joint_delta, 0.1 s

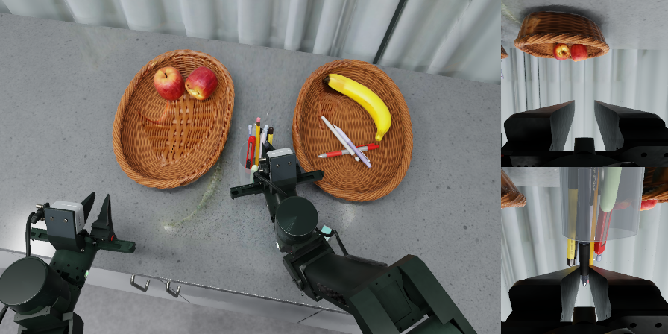R joints 36 115 46 66 16 3, 435 22 135, 93 36 -6, -36 93 4, 9. L joints 20 38 8 18 20 5, 284 292 159, 98 0 -19, 0 100 -1, 25. Camera 93 10 775, 42 5 -90, 14 -99 1

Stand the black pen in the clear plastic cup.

R498499500501505497491 L500500500500500500501
